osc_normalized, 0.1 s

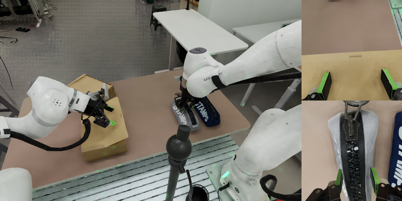R 337 -277 64, 0 -1 -100, -3 -100 0, 49. L 343 95 124, -2 -70 -71, -100 2 1, 83. Camera -216 87 741, 69 -21 -69, -29 -96 0

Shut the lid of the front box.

[0.000, 0.000, 0.000, 0.000, 0.000, 0.000, 0.79, 0.000, -0.008, -0.055, 0.000, 0.000, 0.000, -0.99]
